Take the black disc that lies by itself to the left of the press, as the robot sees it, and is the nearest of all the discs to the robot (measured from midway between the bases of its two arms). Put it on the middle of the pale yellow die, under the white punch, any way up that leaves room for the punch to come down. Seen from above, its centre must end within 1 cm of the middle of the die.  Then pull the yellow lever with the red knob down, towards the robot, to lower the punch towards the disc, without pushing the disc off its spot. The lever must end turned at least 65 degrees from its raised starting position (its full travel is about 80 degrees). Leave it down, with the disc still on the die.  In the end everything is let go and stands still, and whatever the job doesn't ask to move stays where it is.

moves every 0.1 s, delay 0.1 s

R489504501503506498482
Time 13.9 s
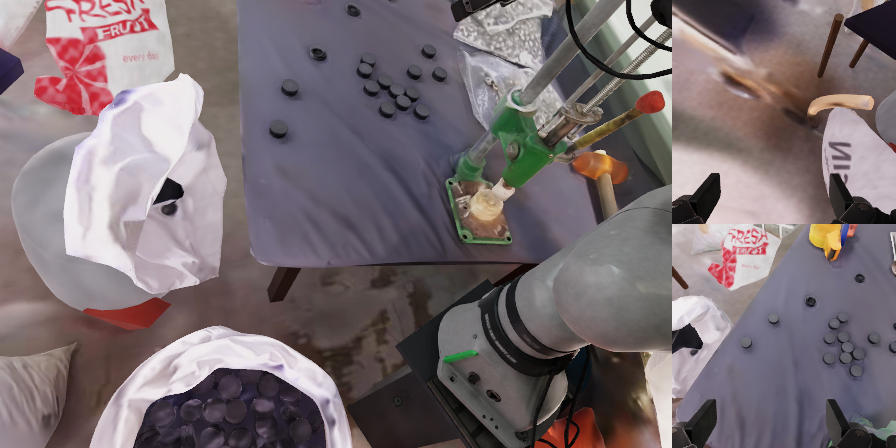C555 R568577384473588538580498560089e647526256 L353576226473589537581500558089e459525119

R477507501506511497482
R464513503510517495485
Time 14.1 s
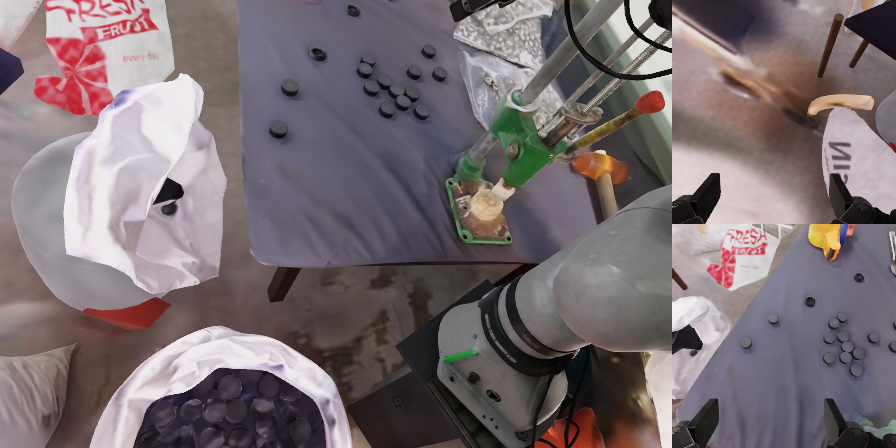C555 R567577384473588538580498560087e647526255 L353576226473589537581500558089e459525119

R457518505512521493494
R455525507514523494500
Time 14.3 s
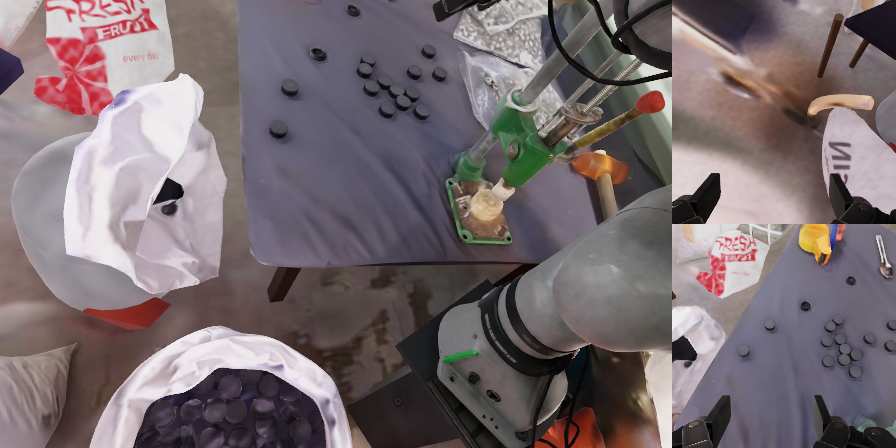C555 R560579383479587546585493552071e643525254 L353576226473589537581500558089e459525119

R455529509515524494500
R457536510516523496500
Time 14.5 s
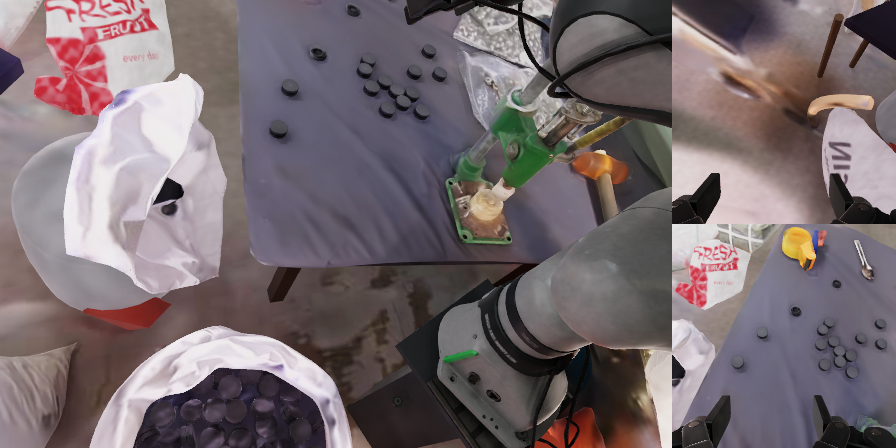C555 R553582382487583554590487541071e636522253 L353576226473589537581500558089e459525119

R458541510517523498500
R460551510518521500500
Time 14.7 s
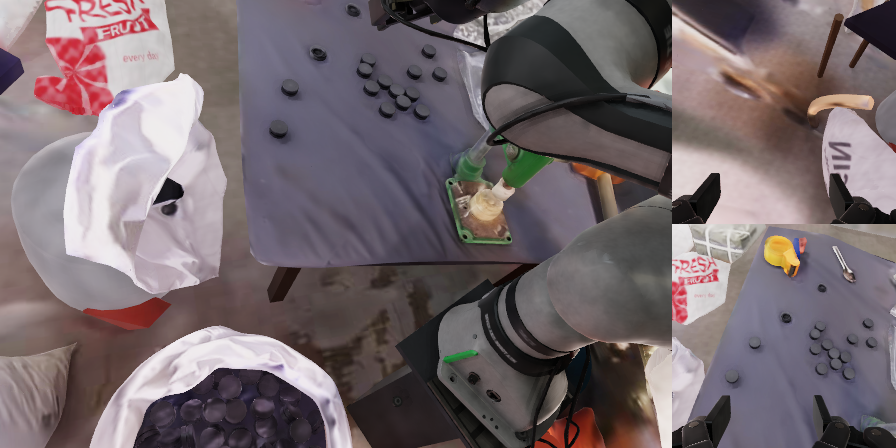C555 R547587383496579562594483528071e626519252 L353576226473589537581500558089e459525119

R461558509519520502500
R463564509519518503500
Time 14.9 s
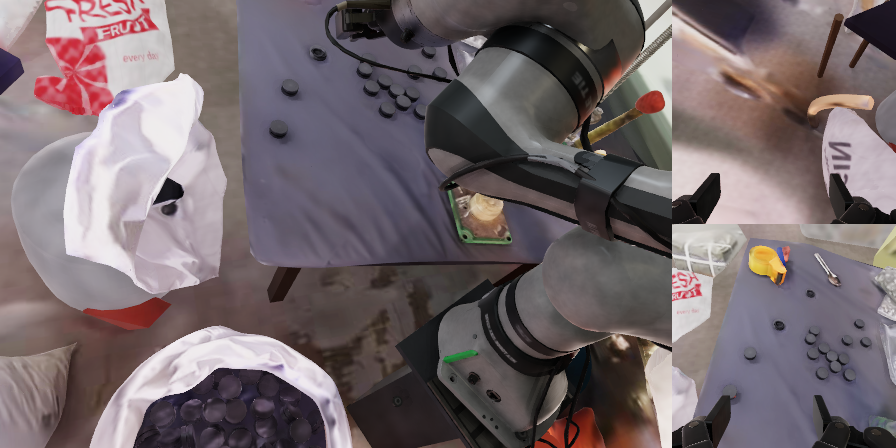C555 R541595383503572569597480516071e613518251 L353576226473589537581500558089e459525119

R465568509518517505500
R467570510517516506500
